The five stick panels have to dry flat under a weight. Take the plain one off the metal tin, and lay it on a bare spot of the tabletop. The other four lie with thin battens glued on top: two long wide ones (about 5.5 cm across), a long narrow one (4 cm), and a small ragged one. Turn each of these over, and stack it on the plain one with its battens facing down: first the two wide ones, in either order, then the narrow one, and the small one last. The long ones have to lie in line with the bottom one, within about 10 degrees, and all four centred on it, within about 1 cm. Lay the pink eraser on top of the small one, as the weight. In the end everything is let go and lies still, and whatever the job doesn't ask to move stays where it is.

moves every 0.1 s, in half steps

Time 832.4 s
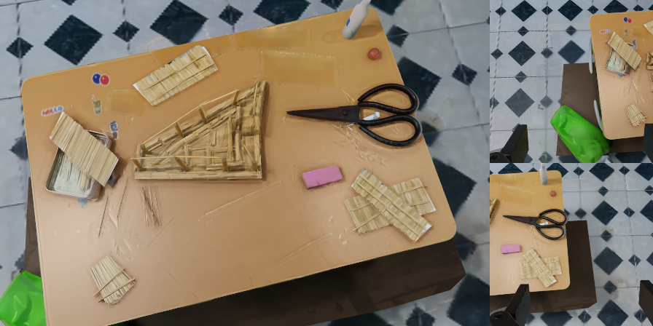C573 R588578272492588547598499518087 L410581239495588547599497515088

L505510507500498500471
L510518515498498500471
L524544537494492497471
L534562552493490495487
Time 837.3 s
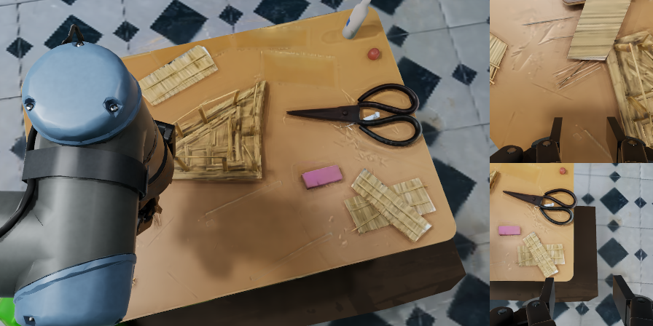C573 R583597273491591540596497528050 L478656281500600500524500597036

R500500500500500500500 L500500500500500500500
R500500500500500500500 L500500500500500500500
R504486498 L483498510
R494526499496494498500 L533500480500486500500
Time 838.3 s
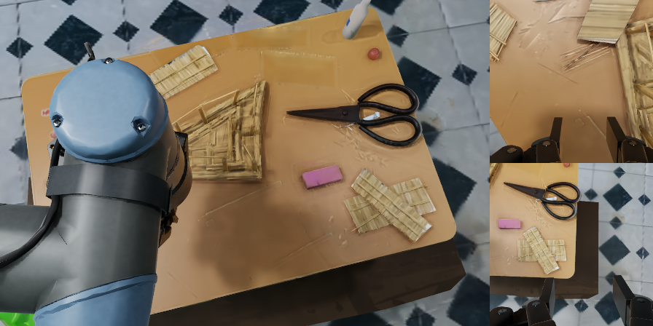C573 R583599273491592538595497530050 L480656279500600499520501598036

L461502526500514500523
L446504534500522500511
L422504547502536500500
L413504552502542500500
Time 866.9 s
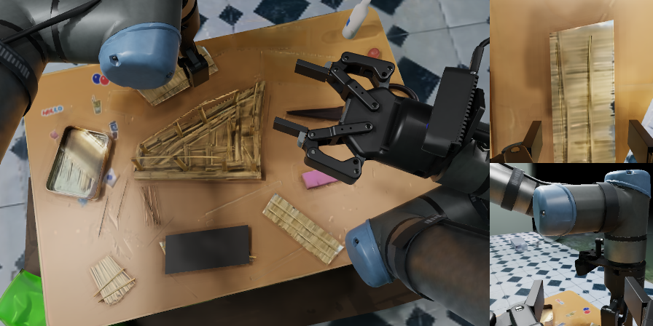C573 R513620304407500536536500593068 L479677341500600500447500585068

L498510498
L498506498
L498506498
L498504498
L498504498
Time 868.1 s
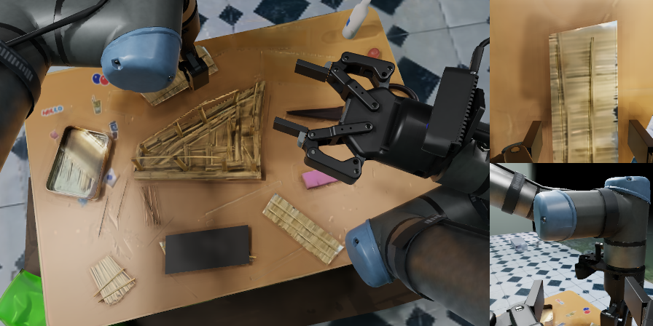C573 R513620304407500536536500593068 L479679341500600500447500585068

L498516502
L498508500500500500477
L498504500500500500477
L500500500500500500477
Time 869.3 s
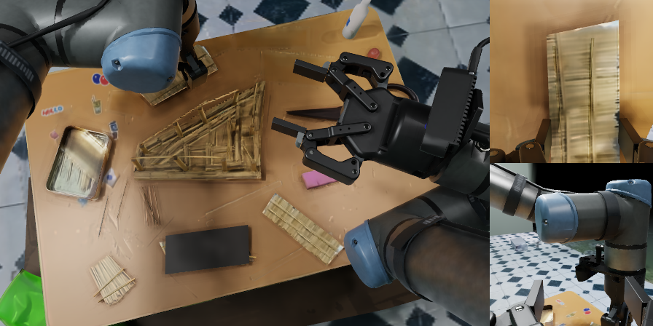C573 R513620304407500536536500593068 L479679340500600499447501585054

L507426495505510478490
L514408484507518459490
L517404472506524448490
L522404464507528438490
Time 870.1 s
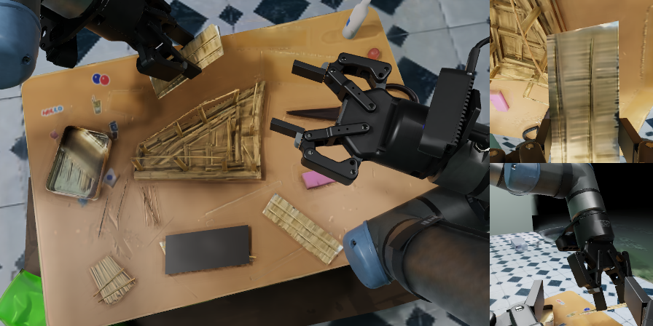C573 R512620304407500536536500593068 L487649329563578496482519596054

L525422459508530432490
L525420461508530432490
L523422458508530432490
L525420459508528434490
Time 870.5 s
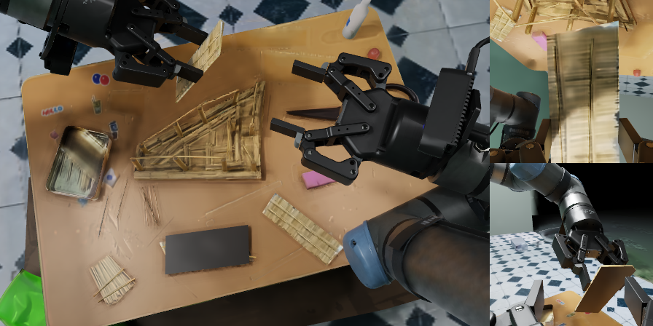C573 R512620304407500536536500593068 L492635321588545484509518598054

L523420456508528434490
L527416455509526437490
L530414451509526439490
L538420452506520452490
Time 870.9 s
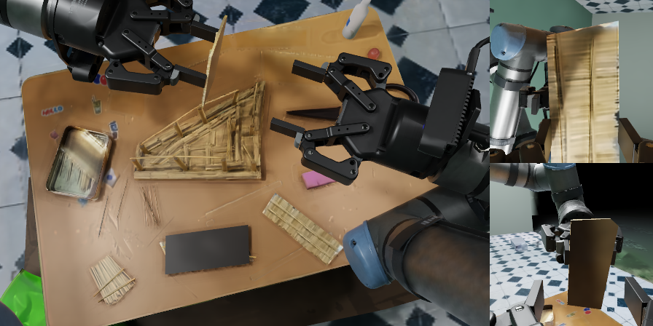C573 R512620304407500536536500593068 L497620313595510470530505595054

L544430453504516464490
L542458465502508484490
L537478476503504492490
L521494490
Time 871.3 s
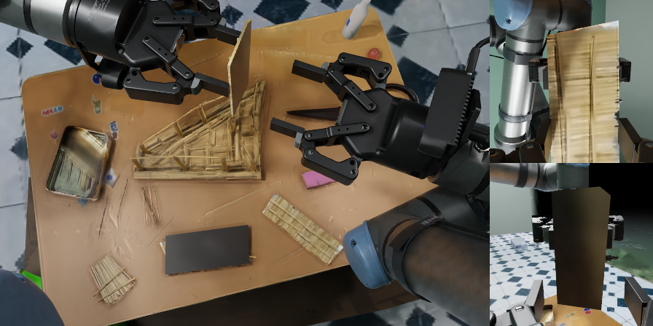C573 R512620304407500536536500593068 L504613307594499465535501594054

L509494495
hold
hold
hold
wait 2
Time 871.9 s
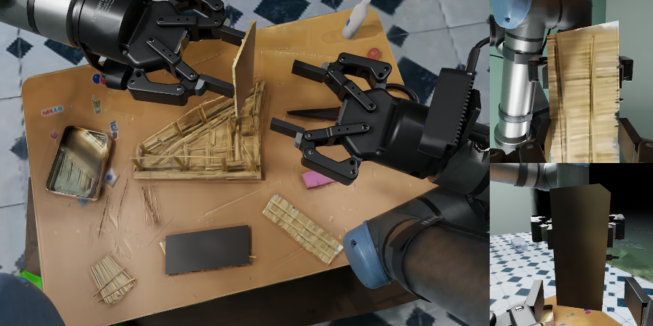C573 R512620304407500536536500593068 L504612307593499465535500593054

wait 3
R487498505
R477496507
R456496515
R445498520
R452498517
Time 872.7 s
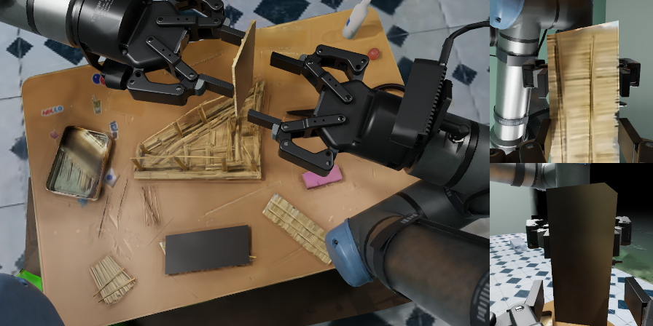C573 R505620306407500536536500593068 L504612307594499465535500594054

R469498510
R487498505500498498476
R494498503500498498476
R498498500500500500476
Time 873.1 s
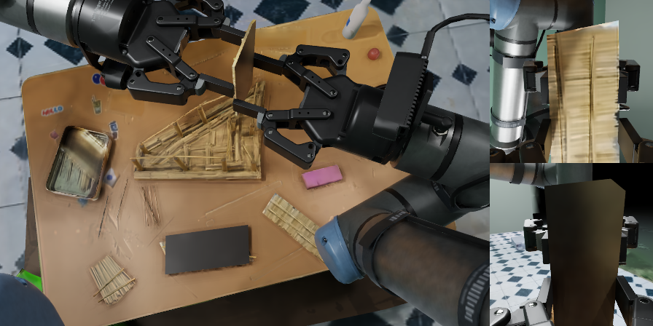C573 R502620307406501535535500594053 L504612307594499465535500594054

R500496500500500502490
R500496500500500502491
R500498500500500500491
R500498500502500500491
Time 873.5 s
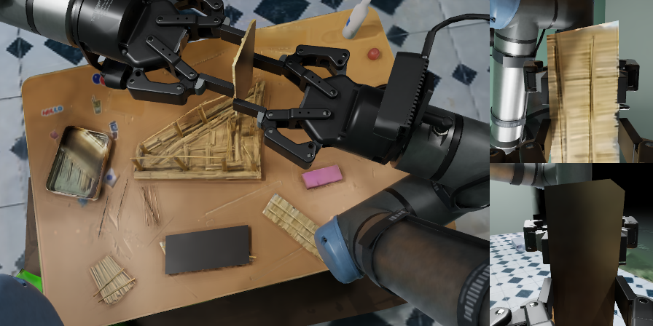C573 R502620307406501535535500594052 L504612307594500465535500594054

hold
hold
hold
L500502500500500500514
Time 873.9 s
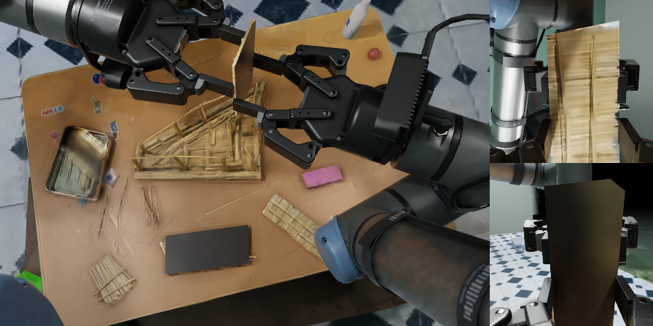C573 R502620307406501535535500594052 L504612307594500465535500594054

L500502500500500500513
L490502503500500500513
L481502506500500500506
R505506493 L460500515
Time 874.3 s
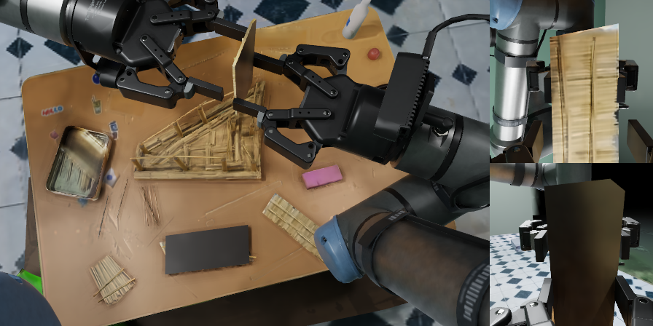C573 R502620307406500535535499594052 L503612307594500465535500594067

R510512485 L447502522
R506534466498498486490 L449502522
R497552453495494471490 L462502516
R487568440494488451490 L483502508
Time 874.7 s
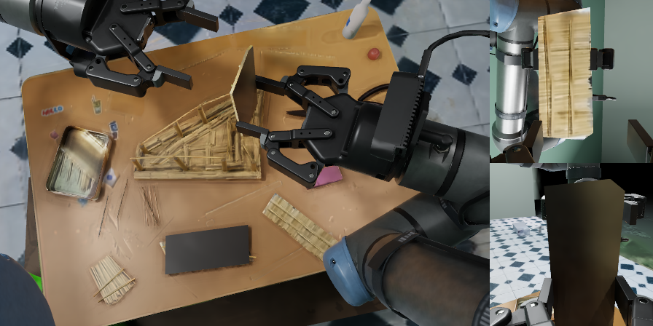C573 R503626301406512533533497594052 L494612311594500465535500594067

R483570438493486443490 L492502503
R481572437492484433490
R483570440492484433490
R485566442492482431490
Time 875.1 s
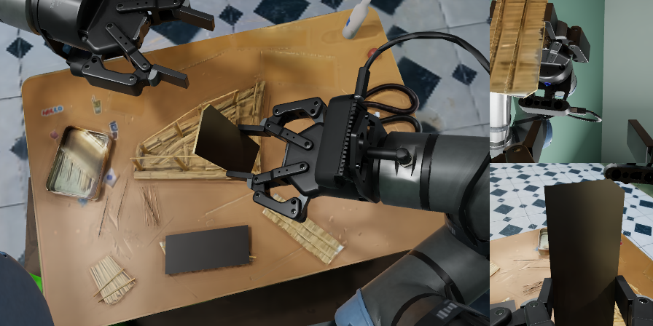C573 R500639291416550522521491597052 L494612311594500465535500594067

R484564444492482431490
R484562446492482429490
R484560446492482429490
R484562446492482431490
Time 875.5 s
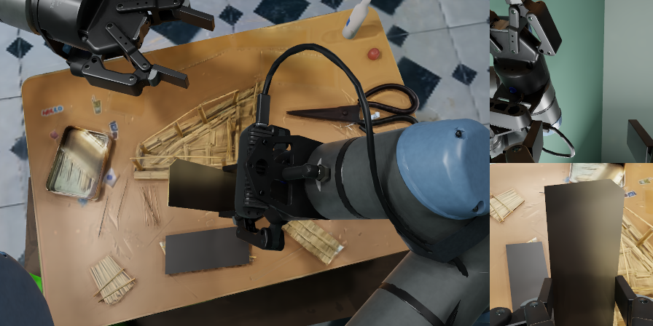C573 R498649282441580512507490599052 L494612311594500465535500594067

R486564446492482431490
R486570448492482433490
R486576446492484433490
R487580454493486443490
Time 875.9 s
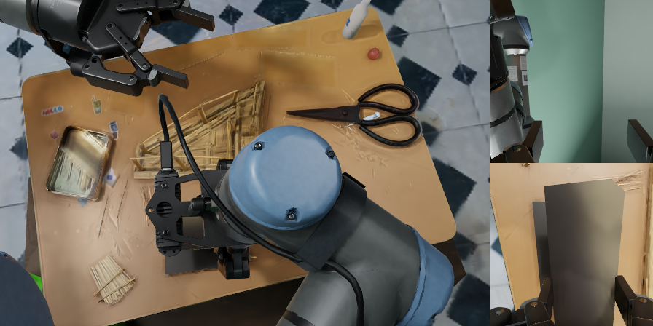C573 R495661272479598503493495600052 L494612311594500465535500594067

R490580461494488451490
R495570477497492473490
R498560486499498488490
R500540496
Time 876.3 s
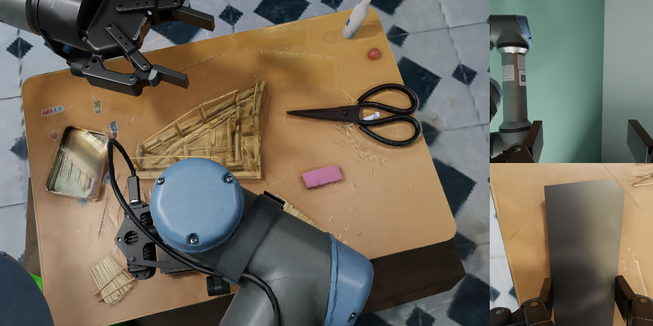C573 R494674267499600500487500599052 L494612311594500465535500594067

R500528496
R500512498
R502508498
R502504498498500500514
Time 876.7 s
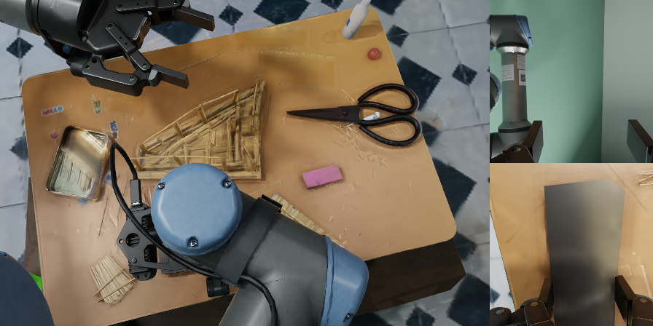C573 R493677267500600500487500599052 L494612311594500465535500594067

R502502498498500500513
R502490498498500500513
R502476498500500498507
R518452502500512500484
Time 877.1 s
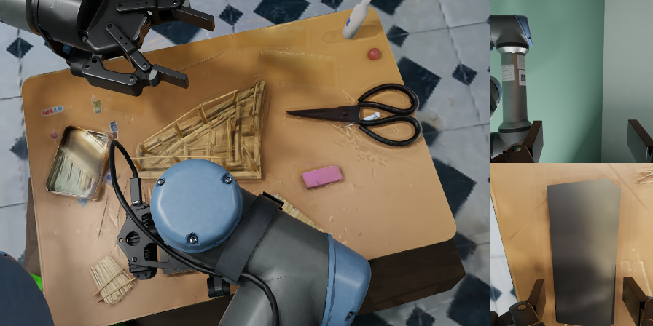C573 R494674267500600500488500599065 L494612311594500465535500594067

R534440506500524500484
R563448511500546500484
R583466512500558500500
R599486514500568500500
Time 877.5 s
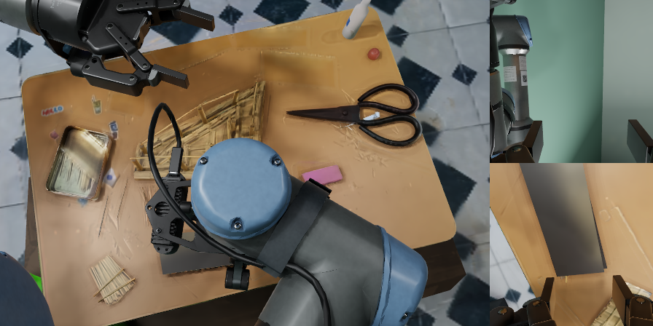C573 R505666269500600500516500599049 L494612311594500465535500594067

R599494514500570500500
R597508513500568500500
R599516516500566500500
R577540513500546500500
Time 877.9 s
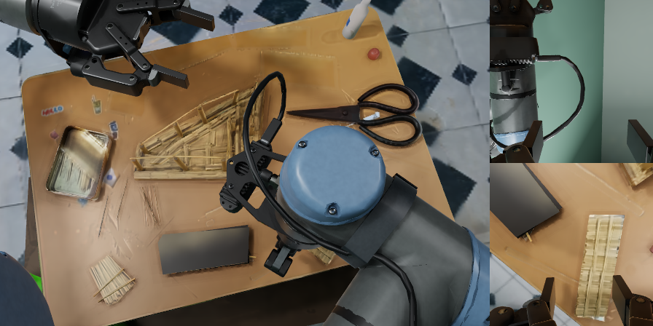C573 R523668272500600500555500584049 L494612311594500465535500594067

R557556509500532500500
R526556503500512500500
R514540500
R500520498
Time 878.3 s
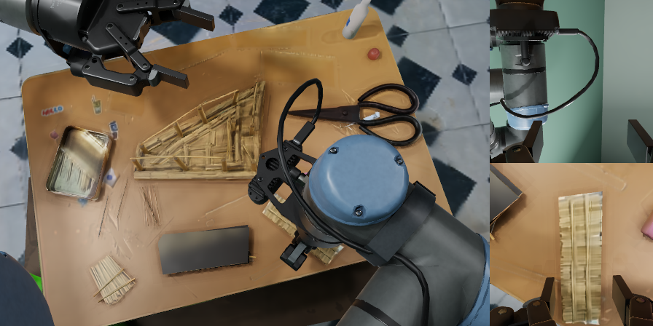C573 R528675273500600501563500578049 L494612311594500465535500594067

R502510498
hold
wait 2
R500508496
R502516496
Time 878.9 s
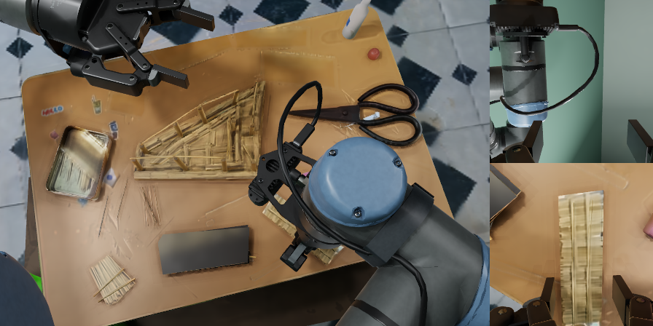C573 R528677273500600500563500578049 L494612311594500465535500594067

R500518496
R500518498
R500510498498500500478
R500506500498500500478
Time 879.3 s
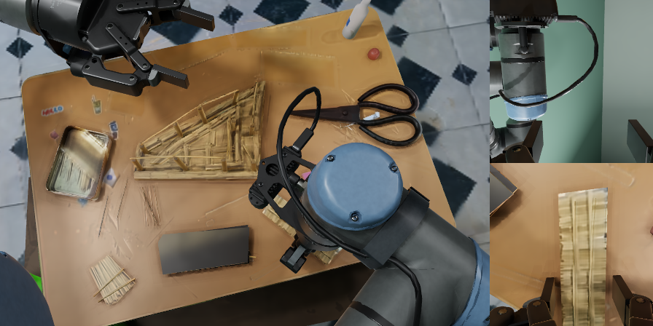C573 R528679272500600500563500578043 L494612311594500465535500594067

R500500500498500500478
R500500500500500500491
R500500498500500500491
R500500498500500500491
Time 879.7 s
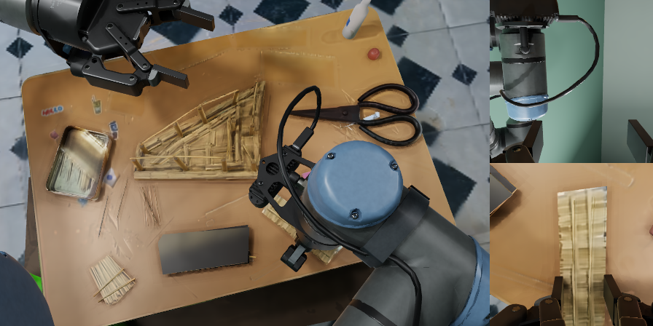C573 R528679273500600500563500578031 L494612311594500465535500594067

R500500498500500500492
hold
hold
hold
R500502498500500500522
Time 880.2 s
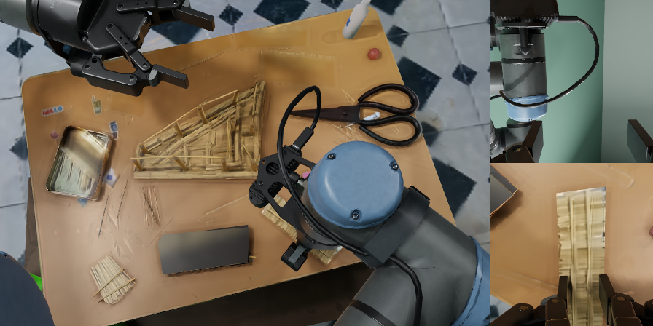C573 R528679272500600500563500578028 L494612311594500465535500594067

R500500498500500500522
R500494498500500500522
R500488498498500500510
R500482500
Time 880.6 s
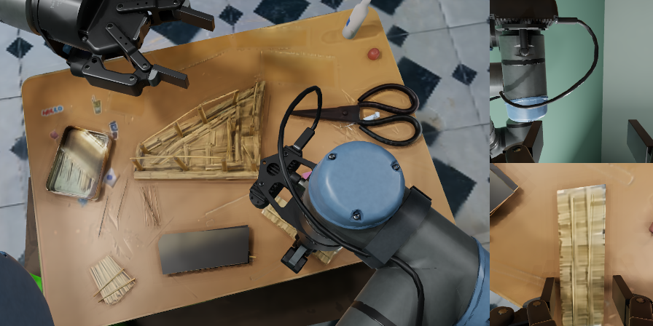C573 R528678272500600500562500578049 L494612311594500465535500594067

R498480500
R500486500
R498494500
hold
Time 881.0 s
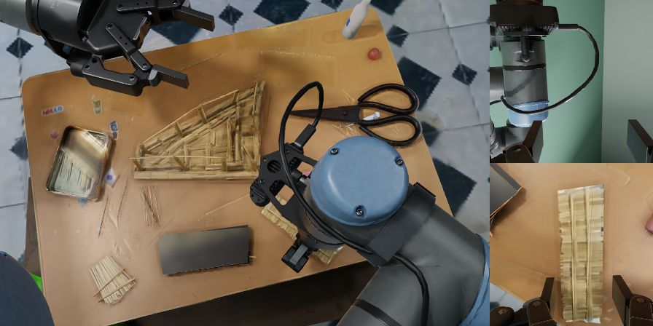C573 R528677272500600499562501578049 L494612311594500465535500594067

hold
R496506502
R496516502
R496520502
R498520500
R500512498500500498478
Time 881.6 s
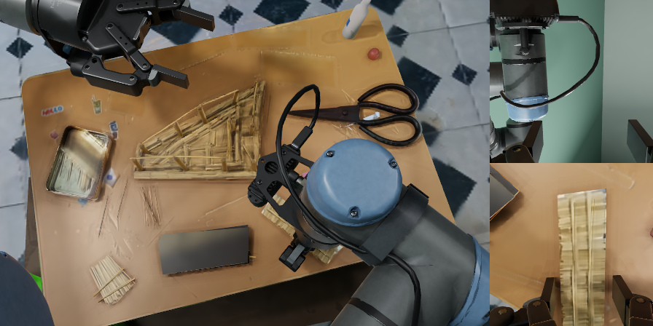C573 R528679273500600499562501578049 L494612311594500465535500594067

R500506498500500498478
R500500498500500500478
R500500498500500500490
R500500498500500500490
R502500500500500500490
hold
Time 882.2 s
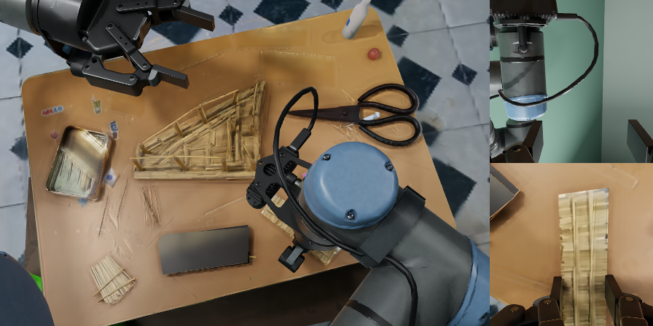C573 R527680272500600500562500578037 L494612311594500465535500594067

hold
hold
hold
R500490500 L504498500498500502483
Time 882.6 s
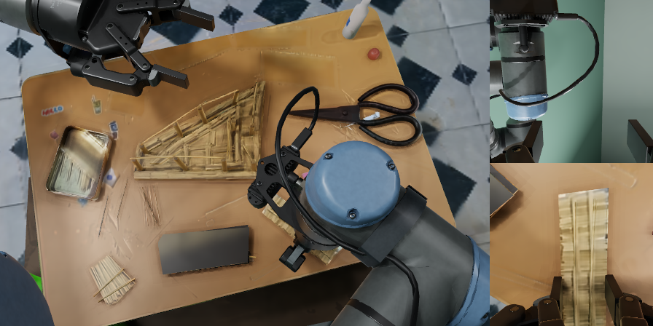C573 R528680272500600500562500578037 L494612311594500465535500594067

R500480500 L506498501498500502483
R496456504505498509490 L506498501500500502483
R493438509510496515490 L504498500
R486422520518494532490 L502496500
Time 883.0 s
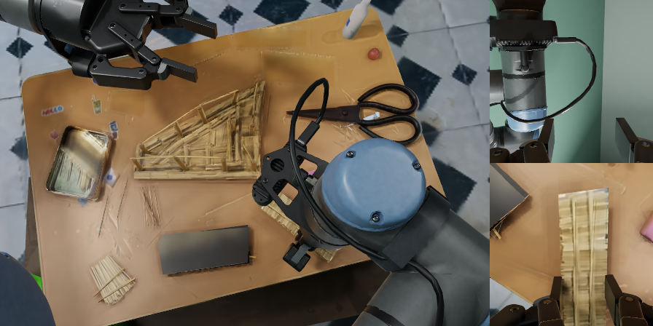C573 R527672273494600504561501579037 L494613311594500465535501594050

R482418530523492543490 L502496498
R477420540530490554490 L500496498
R477424544532490554490
R475430543534490556490
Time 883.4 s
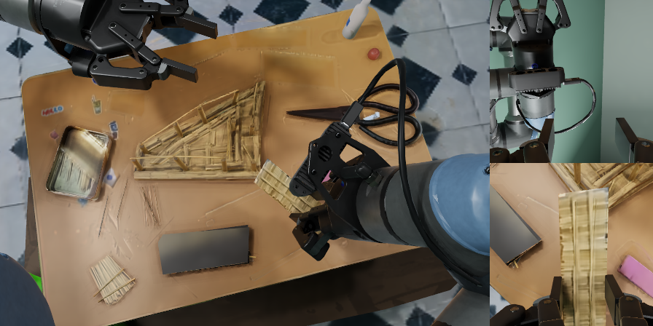C573 R523657280462590520555505583037 L494612311594500465535501594050

R475432545532490558490
R475436543533490558490
R475436545533490558490
R475436543533490558490
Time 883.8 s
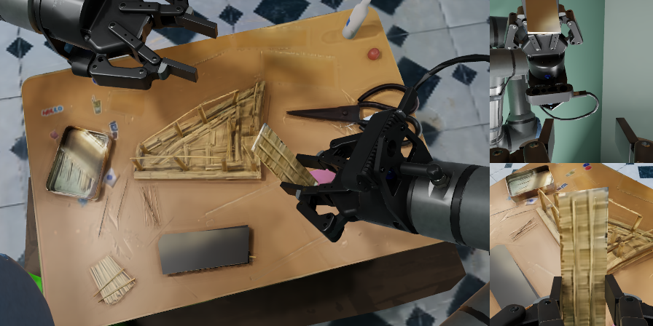C573 R518645288431564533548506588037 L494612311594500465535500594050

R477436544532490558490
R475434545532490556490
R474432547532490556490
R470430551530490554490
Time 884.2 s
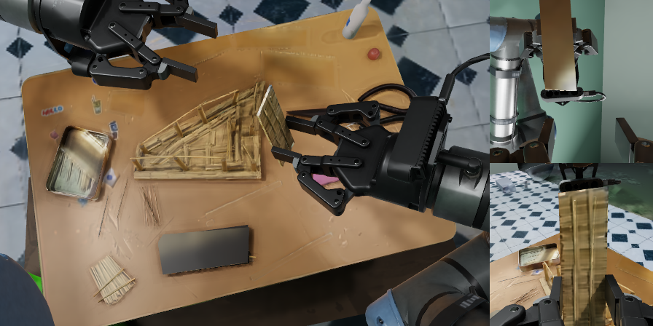C573 R513632297412528538540504592037 L494612311594500465535500594050

R468428553528490552490
R462436552522492539490
R458444549515496528490
R462468534507498513490
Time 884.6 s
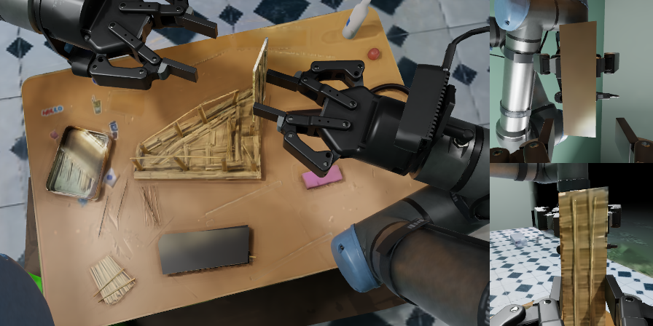C573 R507621305407501536536500593037 L494612311594500465535500594050

R465484522504500504490
R481500508
R489500505
hold
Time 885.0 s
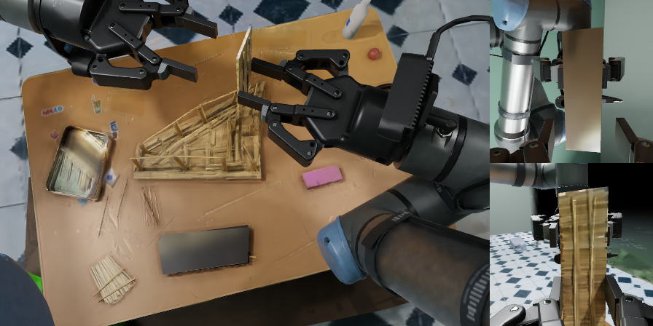C573 R503620307407501536536500593037 L495612311594500465535500594050

hold
L512500497
L523500495
L544500487498500498500
L552500482
L546500483
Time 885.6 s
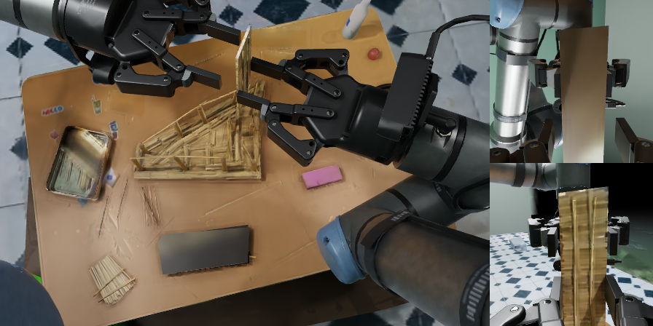C573 R503620307407500536536500593037 L502612308594499465535501594050

L529500489
L512500497500500500477
L506502499500500500477
L500500500500500500477
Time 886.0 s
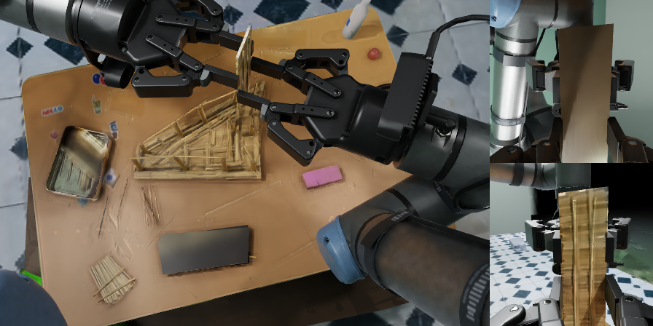C573 R503620307407500536536500593037 L504612307594499465535501594036

L500502500500500500491
L500500500500500500491
L500500500500500500491
R500500500500500502514
R502500498500500502512
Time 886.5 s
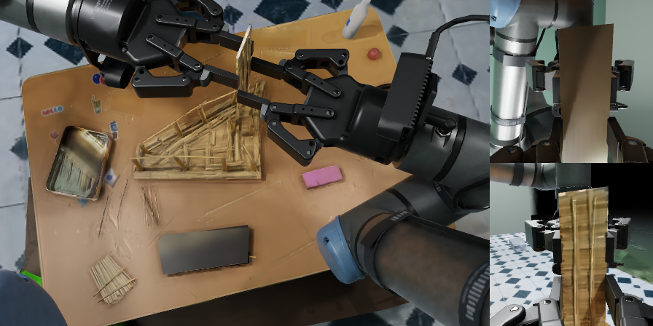C573 R503620307407500536536500593040 L504612307594499465535501594036

R511500495500500500512
R519500492500500500506
R540500487 L492506499
R555498480 L484512496
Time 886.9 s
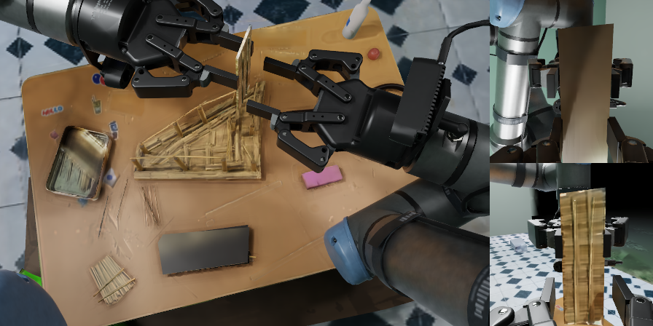C573 R508620306407500536536500593049 L504613307594499465535501594036

R553500480 L480532482501498512490
R540498485 L482548466503496523490
R519498492 L486564450505490541490
R510498497 L486572446506488549490
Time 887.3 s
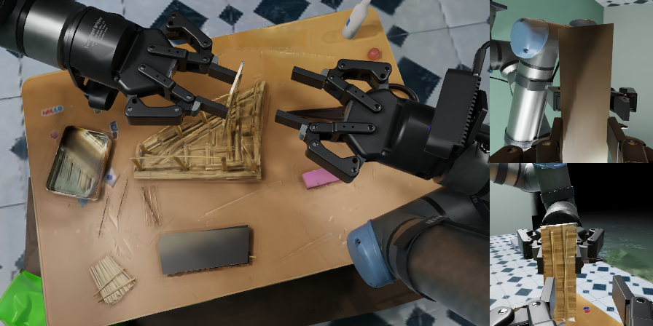C573 R514620303407500536536500593049 L501622301593516468532504595036

L489572442505484559490
L490570445507484561490
L490566447507484563490
L492566449509484563490
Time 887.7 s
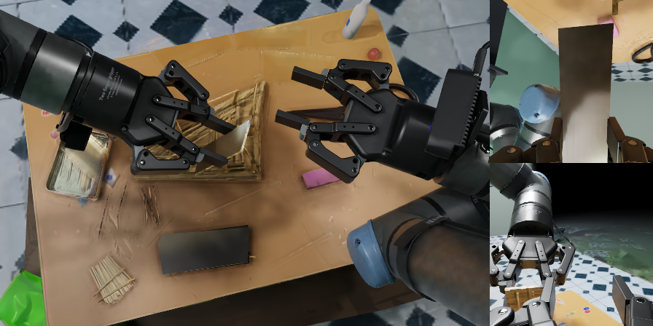C573 R514620303407500536536500593049 L499635291583552478519510598036

L490566450507484565490
L490564450509484565490
L490564450507484565490
L490564450509484565490
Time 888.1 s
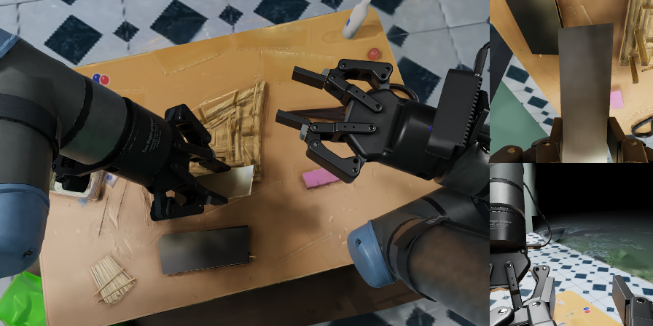C573 R514620303407500536536500593049 L497647282556582489505510599036

L490566450507484563490
L488568450507484563490
L488574450507486559490
L488580450507486559490
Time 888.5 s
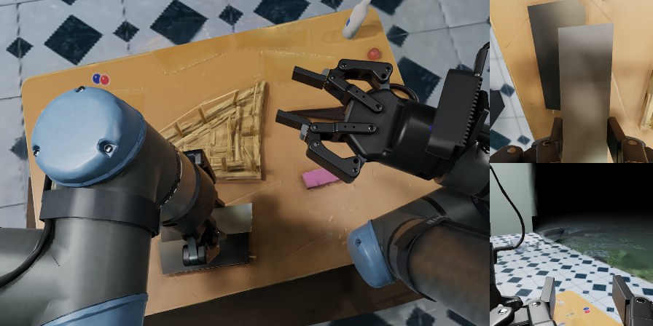C573 R514620303407500536536500593049 L495660273521598497492505600036

L491580459507490547490
L494578467504490539490
L496564483502496518490
L499552492499498508490
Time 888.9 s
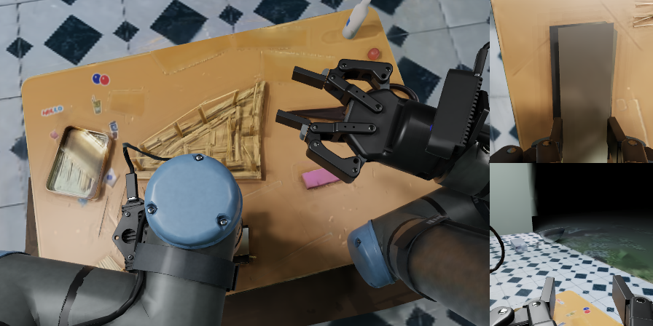C573 R514620303407500536536500593049 L494672268500600500487500599036

L500532498
L500522498
L500510500
L500508500
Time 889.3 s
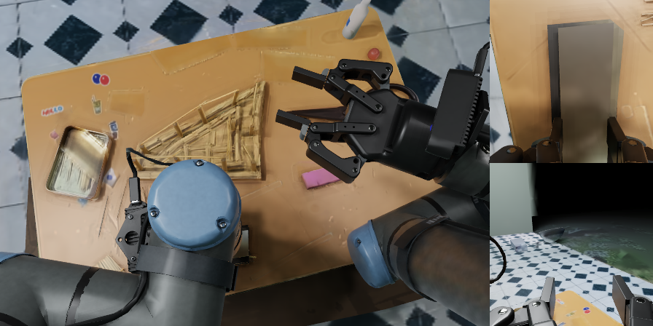C573 R514620303407500536536500593049 L494676267500600499487501599036

L500502500500500500514
L500500500500500500513
L500490500500500500513
L500480500500500500506
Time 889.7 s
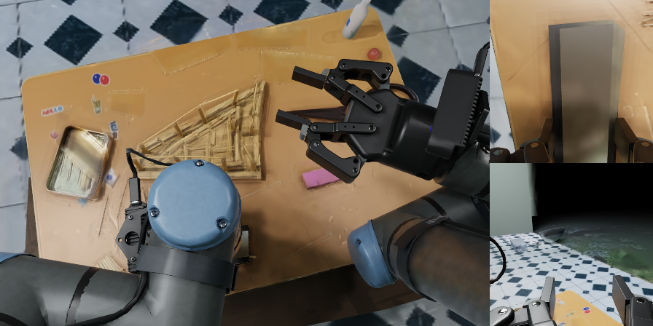C573 R514620303407500536536500593049 L494675267500600499487501599050

L486458496502508500520
L473444493502516500521
L442450483500534500520
L422466475500546500508
